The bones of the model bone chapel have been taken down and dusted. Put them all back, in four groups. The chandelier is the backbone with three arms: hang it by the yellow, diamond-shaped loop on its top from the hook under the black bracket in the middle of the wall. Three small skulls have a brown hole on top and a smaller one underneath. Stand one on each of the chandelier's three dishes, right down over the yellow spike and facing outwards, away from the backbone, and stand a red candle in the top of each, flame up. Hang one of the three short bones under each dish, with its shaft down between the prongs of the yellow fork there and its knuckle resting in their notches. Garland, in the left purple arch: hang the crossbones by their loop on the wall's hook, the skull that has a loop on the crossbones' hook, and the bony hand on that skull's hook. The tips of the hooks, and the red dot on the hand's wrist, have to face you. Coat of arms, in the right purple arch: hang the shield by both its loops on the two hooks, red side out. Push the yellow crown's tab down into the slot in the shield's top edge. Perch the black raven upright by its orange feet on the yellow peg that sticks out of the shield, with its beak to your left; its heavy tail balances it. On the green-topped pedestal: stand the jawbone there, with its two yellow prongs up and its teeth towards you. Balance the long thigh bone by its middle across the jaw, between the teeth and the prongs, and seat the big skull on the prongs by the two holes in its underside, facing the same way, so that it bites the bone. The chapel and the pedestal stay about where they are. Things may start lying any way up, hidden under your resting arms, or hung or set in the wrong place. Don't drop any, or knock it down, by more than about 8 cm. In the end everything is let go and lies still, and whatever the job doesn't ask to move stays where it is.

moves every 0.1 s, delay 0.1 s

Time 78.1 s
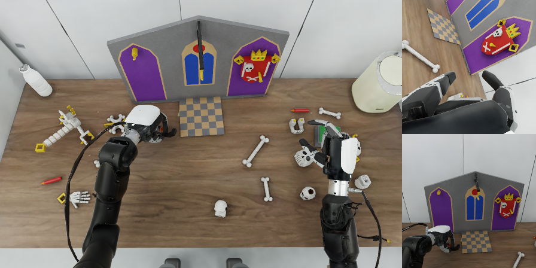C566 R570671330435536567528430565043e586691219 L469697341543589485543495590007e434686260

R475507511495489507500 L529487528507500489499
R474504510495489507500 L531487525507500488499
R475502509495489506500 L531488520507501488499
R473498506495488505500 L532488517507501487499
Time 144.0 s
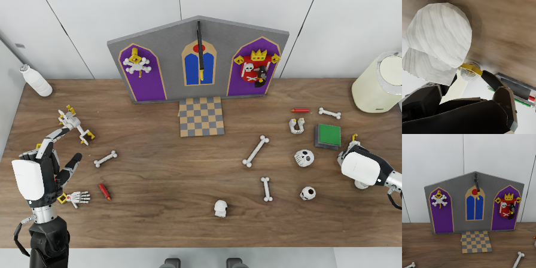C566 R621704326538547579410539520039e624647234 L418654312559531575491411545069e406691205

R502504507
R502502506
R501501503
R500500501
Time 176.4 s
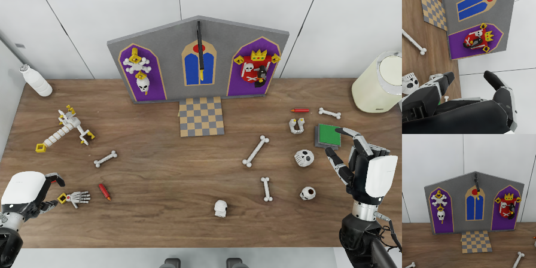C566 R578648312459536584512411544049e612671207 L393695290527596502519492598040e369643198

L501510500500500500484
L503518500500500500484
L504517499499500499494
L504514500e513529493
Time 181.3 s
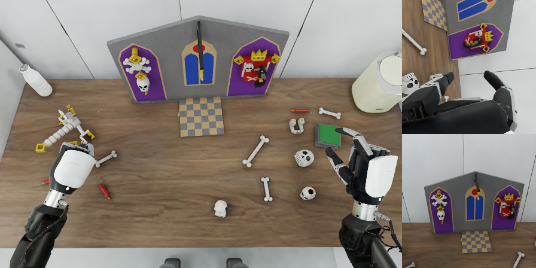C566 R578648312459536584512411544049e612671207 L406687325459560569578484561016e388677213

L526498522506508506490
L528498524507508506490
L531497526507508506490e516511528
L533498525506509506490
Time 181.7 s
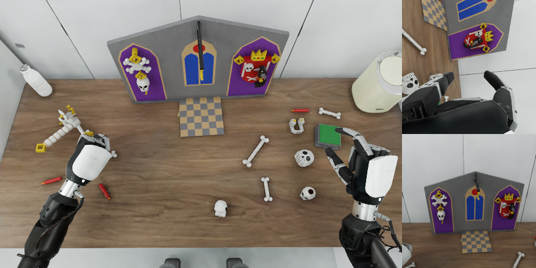C566 R578648312459536584512411544049e612671207 L416688333461549578585487551016e392680222

L534498525506510505490
L533498524506510505490
L534497523505509505490
L535497522505510506490
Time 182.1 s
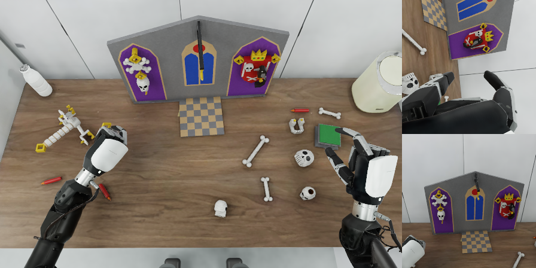C566 R578648312459536584512411544049e612671207 L428688341467542585591491540016e397682232

L536496521505510506490
L536496520505511506490e518502528
L537496519504511506490e519501528
L536497518504511505490
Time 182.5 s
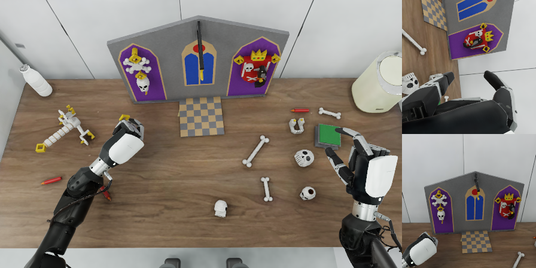C566 R578648312459536584512411544049e612671207 L441689348476534591597498526016e402682242

L531496519503510504490
L525497519503508504490
L520496517503506504490
L517496514502505503490
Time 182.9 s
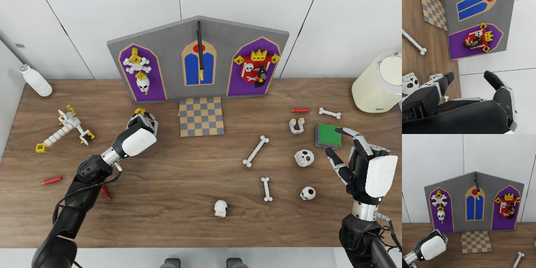C566 R578648312459536584512411544049e612671207 L450689354484530594599503516016e407681250

L511496508501504501490
L505496508e510500509
L501497509e510501508
L499498510
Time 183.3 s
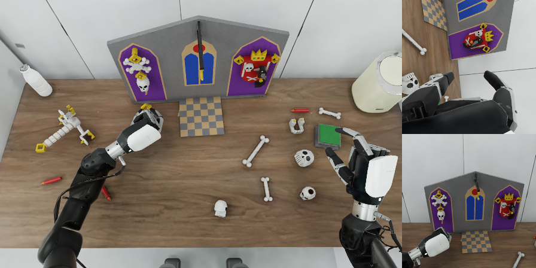C566 R578648312459536584512411544049e612671207 L453688357487529595599505512016e410680255

L499497510
L500497509
L500496509
L500496508
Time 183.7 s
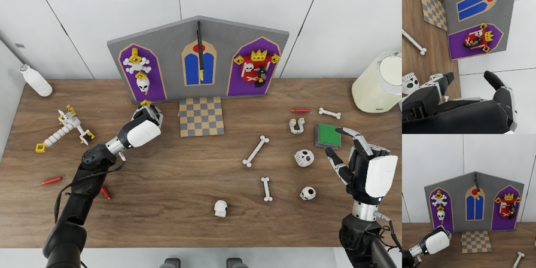C566 R578648312459536584512411544049e612671207 L453688361487530595599505512016e412679258

L500497505
L501497502
L501497500
L501497500
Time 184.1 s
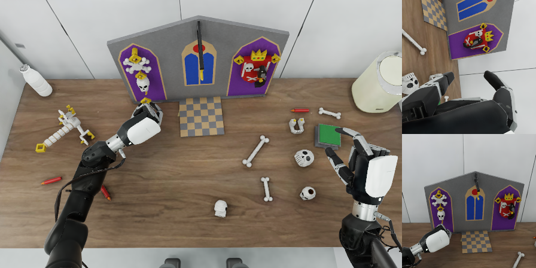C566 R578648312459536584512411544049e612671207 L453688362487529595599505512016e413679259

L501498500
L501498500
L501498500
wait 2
L500499503
L500498505500499500490
L499498505
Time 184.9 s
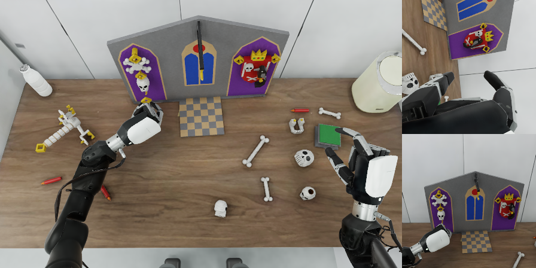C566 R578648312459536584512411544049e612671207 L453688363487529595599504512016e413678260

L500498503
hold
hold
L499501501
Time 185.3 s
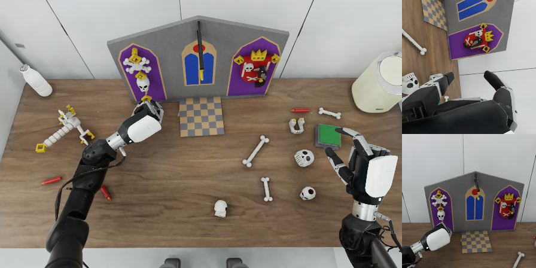C566 R578648312459536584512411544049e612671207 L453687363487528595599504512016e414678261

L499502501
hold
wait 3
L499500505
L499500511
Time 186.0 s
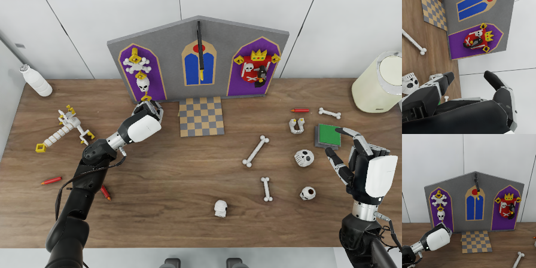C566 R578648312459536584512411544049e612671207 L453687364486529595599504513016e414677262

L499499514
L500498513
L501498509
L501499507
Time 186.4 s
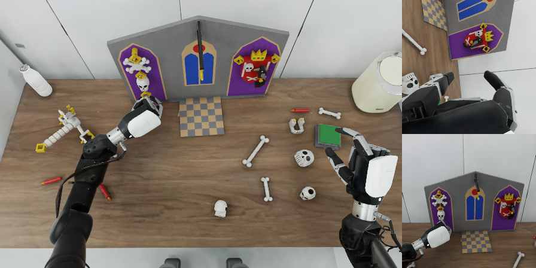C566 R578648312459536584512411544049e612671207 L452688369486529595599505513016e417675266

L501500507
L500500507
L500502504
L501504501
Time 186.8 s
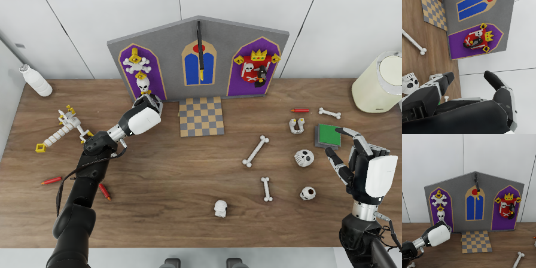C566 R578648312459536584512411544049e612671207 L452688371486529595599505513016e419674268

L501506499
L501504499
L501502499
hold
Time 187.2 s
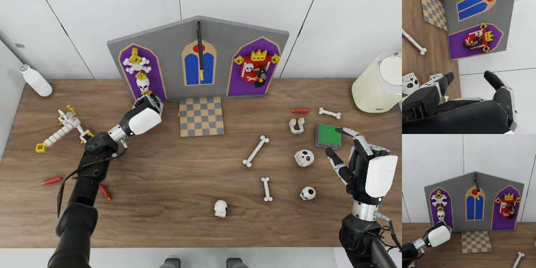C566 R578648312459536584512411544049e612671207 L452689371486529595599505513016e420674269

hold
hold
hold
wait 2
R501507508495499497484 L500500500500500500527
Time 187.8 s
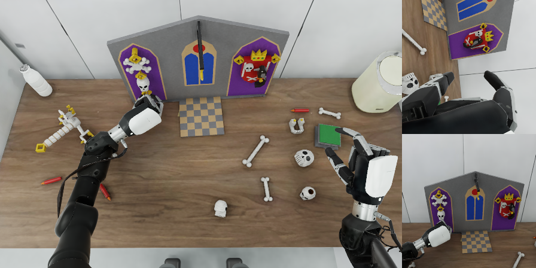C566 R578648312459536584512411544049e612670208 L452690371486529595599504513016e420674269

R502513515491498493484 L500500500500500500527
R504519521487497490493 L501497491500500500515
R503521524485497489500e508491519 L501493482500500500505
R503522526484497489500e504494521 L500490473
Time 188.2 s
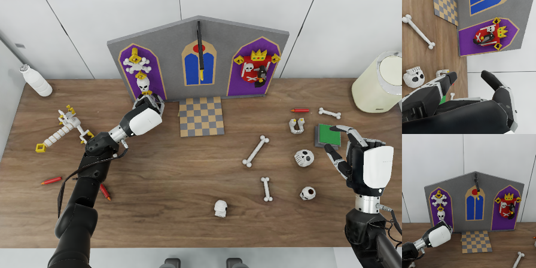C566 R579656319461555574500420559039e615667212 L454688368487529595599503513029e418676265

R503520526486497490500 L496490470
R504517526487497490500 L492488469498500493500
R503518526486497488500 L488484470497500486500
R501520526485496488500e502492531 L482484474496499483500
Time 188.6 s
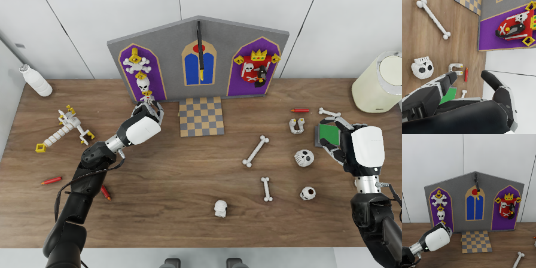C566 R580665328466574559488435575039e617664221 L453683358491533594599494512029e411680255

R502520526485496489500e498495532 L481487477496499482500
R502518527486497490500 L481490479495499482500
R504517528487498489500 L483491480495499482500
R503518528486497489500 L484491480494499483500
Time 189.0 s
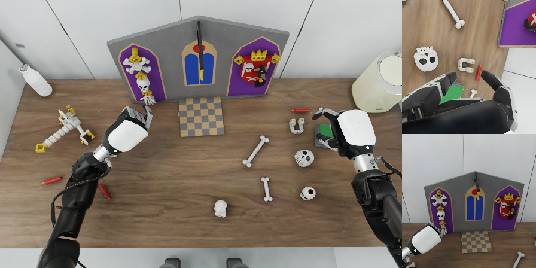C566 R581676337476589540477455586039e617660233 L446678350500540592594468514029e408684247

R504518529486497489500e491490541 L485491480494499483500
R505517530486497488500e488491542 L484491480494499483500
R503517531486497490500 L484491480494499483500
R500516529486497490500 L484492480494499483500
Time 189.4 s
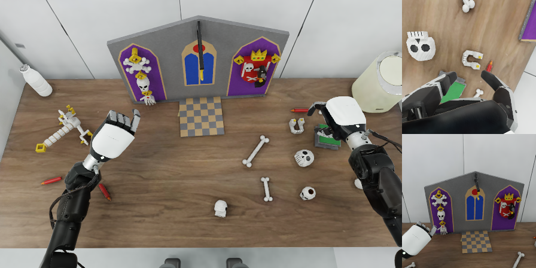C566 R583685346489598518469479593039e614656247 L441673344511546588583447518029e407687239

R500516528487497490500 L485491480495499483500
R498511524489497492500 L485491480495499482500
R497509519491497493500 L486491479494499482500e490501477
R498503512496498496500 L486491479494499482500e488499477
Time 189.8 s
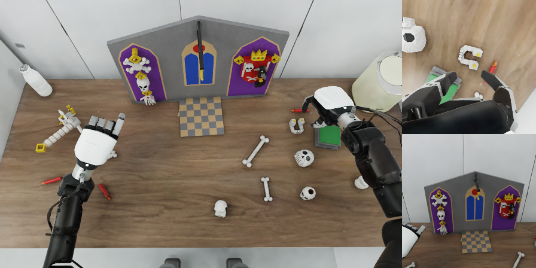C566 R584692353499600501464498593039e609652259 L435669337523548585565427523029e406689231

R498499507 L488491479495500484500
R499498503 L486490479495500484500
L485488479495499483500
L485487479495499483500
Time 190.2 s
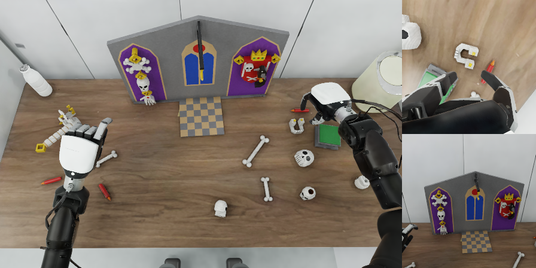C566 R583692355500600500464500593039e608651262 L430665330535547581545416529029e405689223

L485487478495499483500e495499477
L485487478496499482500e496499477
L486488478495499483500
L486488480495499484500
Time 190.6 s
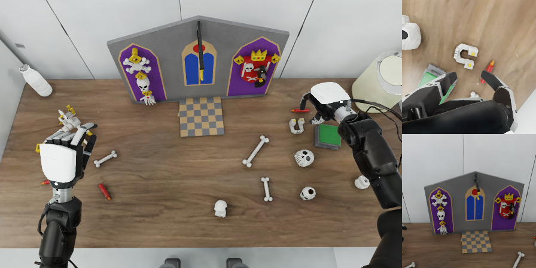C566 R583692355500600501463500593039e607651262 L424659322546541579521409535029e404690215

L487489482496499486500
L491492486497499490500
L494494488497500491500
L496494489498501491500
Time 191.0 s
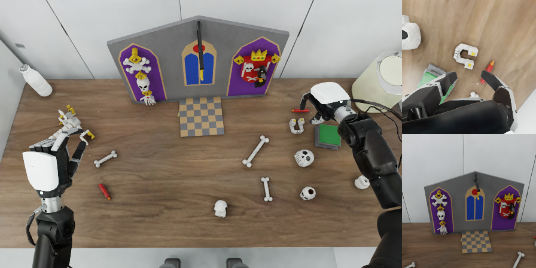C566 R583692355500600501463500593039e607651262 L420656317552536577505408540029e404690210

L496495490498500493500
L496496492498500494500
L498497494498500496500
L498497494498500496500
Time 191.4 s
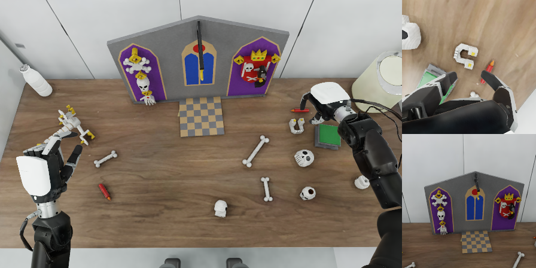C566 R583692355500600501463500593039e607651262 L418654314555533576497409542029e405690207

L498497493498501494500
L498496492498501493500
L499498494498500496500
L500499497
